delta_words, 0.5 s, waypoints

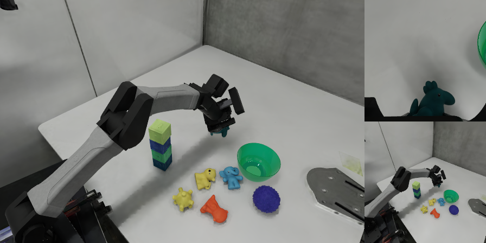R 133 610 626, 53 77 35, 16 31 -94, 47. Camera 718, 0 69 73, 100 0 0

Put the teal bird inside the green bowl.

R right 51 up 67 near 45 tipnear 4 ccw 5 tipright 9 close 45
